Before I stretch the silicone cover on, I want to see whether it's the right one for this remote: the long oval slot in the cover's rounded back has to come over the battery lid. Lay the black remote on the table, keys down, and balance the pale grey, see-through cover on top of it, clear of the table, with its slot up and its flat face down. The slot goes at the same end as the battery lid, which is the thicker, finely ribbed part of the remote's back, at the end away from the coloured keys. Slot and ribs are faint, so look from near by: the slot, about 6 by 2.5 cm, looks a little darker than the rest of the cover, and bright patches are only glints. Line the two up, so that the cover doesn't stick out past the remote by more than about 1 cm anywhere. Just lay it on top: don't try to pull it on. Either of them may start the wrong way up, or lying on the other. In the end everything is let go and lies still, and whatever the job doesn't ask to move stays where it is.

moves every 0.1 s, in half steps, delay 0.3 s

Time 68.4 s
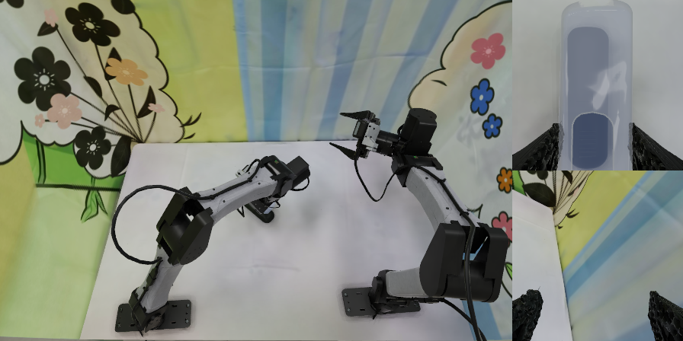C559 R551655374414513550532438572080 L498709350475592530568494573051

L486514491496498511490
L489512492498498510490
L489510492498498510490
L489510494498498510490
L489510492498500510490
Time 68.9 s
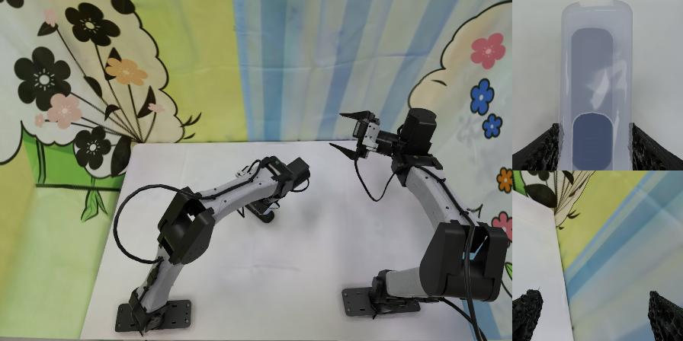C559 R551655374414513549532439572080 L498710350473592530568496573051

L491510492498500508490
L491510492498500508490
L491510492498500508490
L493516492496498507490
L496522491496498507490
L498532491495498505490
L500536490495498505490
L500532492
L500534492
L499536494
L499538494
L501536496
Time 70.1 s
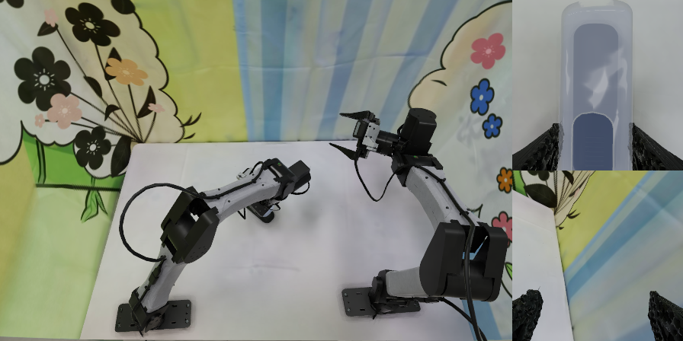C559 R551655374414513549532439572080 L497713349471591528568499573051

L503536496
L503536496
L501536496
L501530496
L503526496
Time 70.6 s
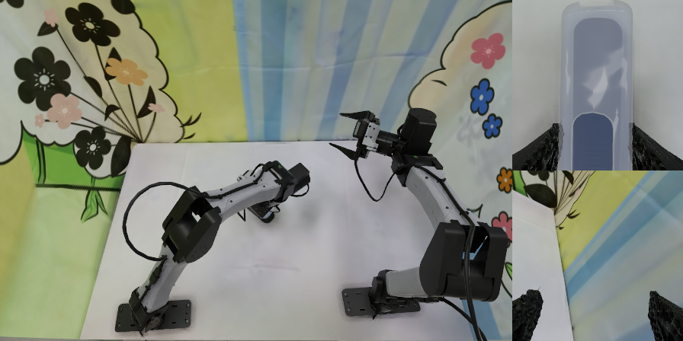C559 R551655374414513549532439572080 L497715349470591528568500573051

L501522496
L501520496
L501520496
L499520494
L501520496
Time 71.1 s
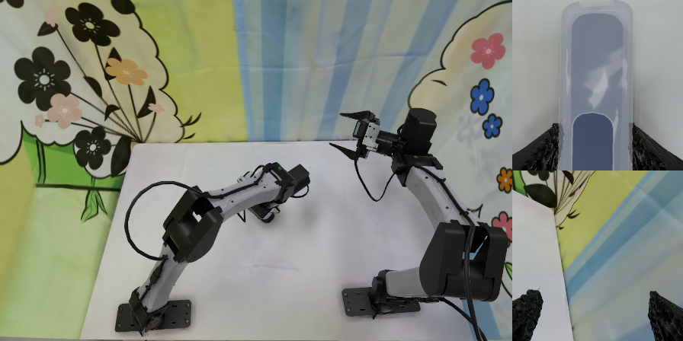C559 R551655374414513549532439572080 L497717349471591528568499573051

L499520496
L501520496
L499520496
L499520496
L501520496
L499520496
L499520494
L499520494
L499520496
L499520496
L501520496
L501520496
L501520496
L499520496
L499518496
L499518496
L501518496
L501518496
L501520496
L501522494
L501524494500500502490
L501526494
L501524494
L501522496
L498520498
L498520498
L498520498
L498520498
L498520498
L498520498
L498518498
L498510498
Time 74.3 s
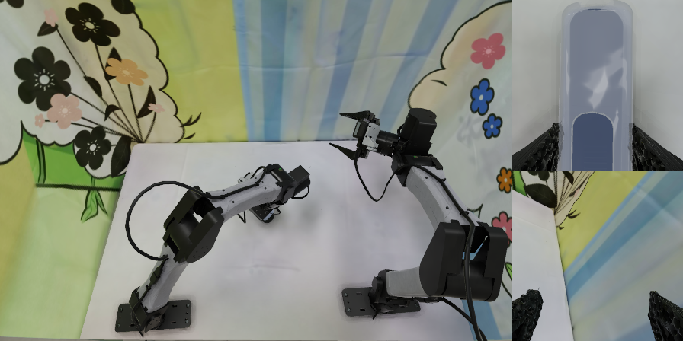C559 R551655374414513549532439572080 L498718349471591528568499573051

L500508498
L500508498
L500508498
L500508498
L500508498
L500508498
L500508498
L500506498
L500506498
L500506498
L500506498
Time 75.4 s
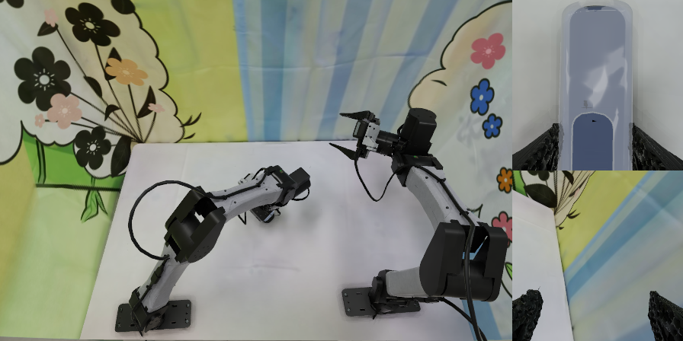C559 R551655374414513549532439572080 L498719349470591529568499573051

L500506498
L500506498
L500506498
L498502498498502500530
L498498500498500500530
L498494500498500500520
L502482502
L504474503
L504474503
L504470503
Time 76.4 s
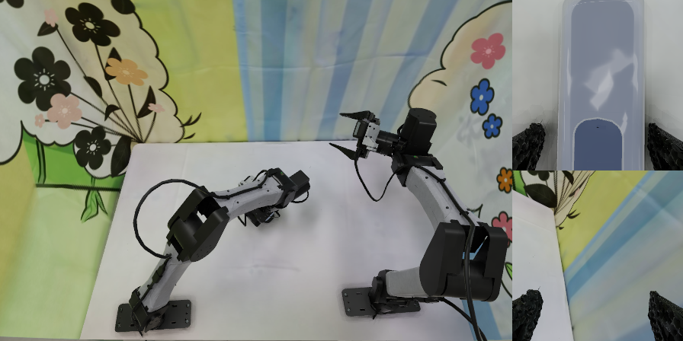C559 R551655374414513549532439572080 L497723348468591527568502573080

L504464503
L504448501
L506430501
L511402496
L515380489
L513370478
L508368469
L499386467
L490406467495500503500
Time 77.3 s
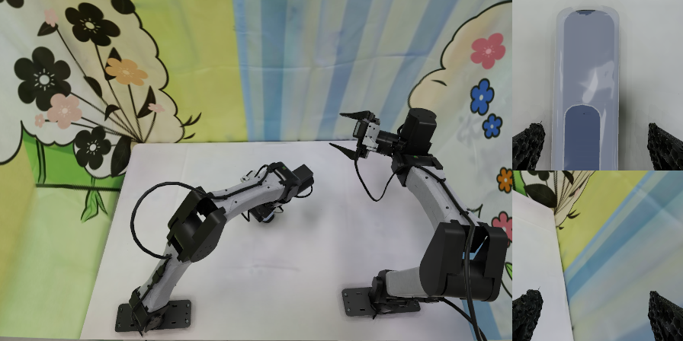C559 R551655374414513549532439572080 L500715350470591529568498573080

L481436472492500507500
L480452477493500505500
L483458482
L487464485
L489464485
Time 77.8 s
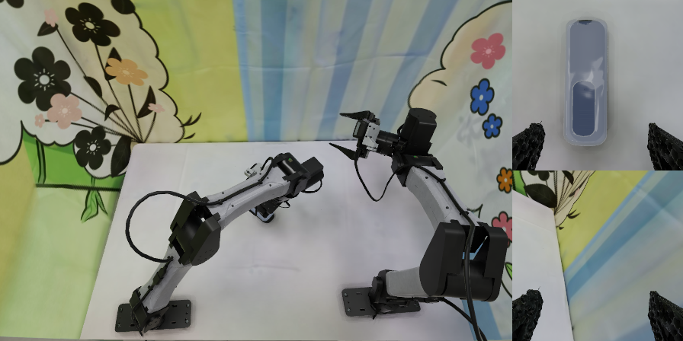C559 R551655374414513549532439572080 L503702347471591530568498573080

L488464487
L488464487
L488464487
L488464487
L488464487
L488464487
L490464488
L492464490
L493468492
L495472495
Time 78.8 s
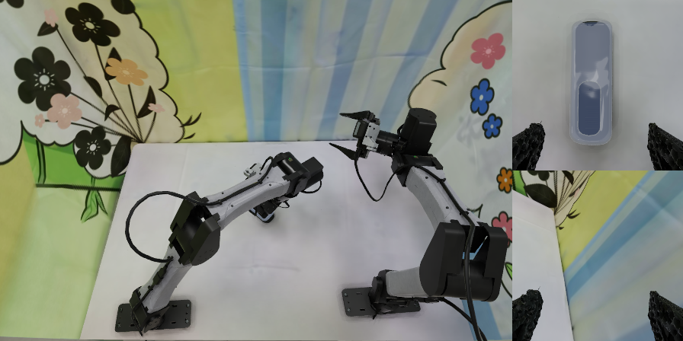C559 R551655374414513549532439572080 L502702346469591528568500573080

L495474495
L497474495
L497474495
L497474495
L497474495
L497474495
L497474495
L496474497
L500474498
L500476500
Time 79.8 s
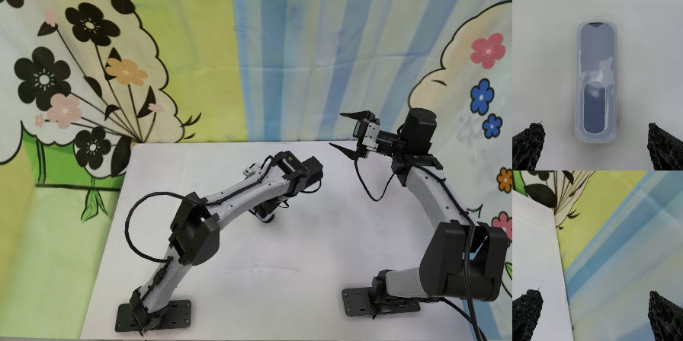C559 R551655374414513549532439572080 L502701345468591527568502573080

L500478500
L500480500
L500480500
L502480500
L502480500
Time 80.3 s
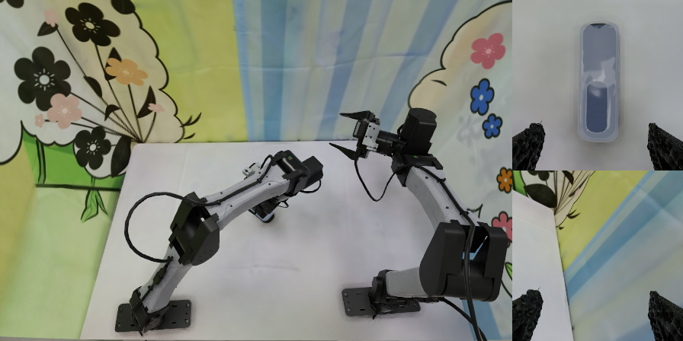C559 R551655374414513549532439572080 L501700345468591527568502573080

L502480500
L500482500
L500482500
L502482500
L500486500
L500486500
L500488500
L502488500
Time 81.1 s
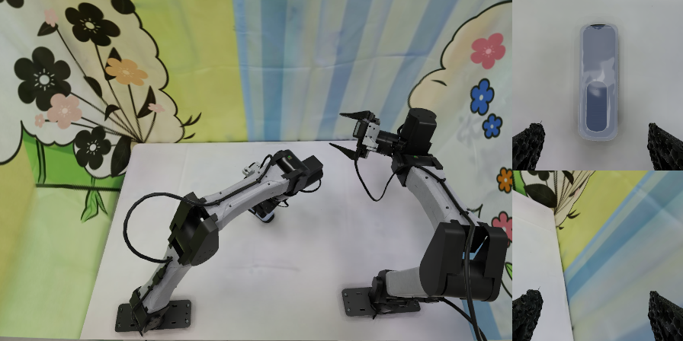C559 R551655374414513549532439572080 L501699345469591527568502573080

done
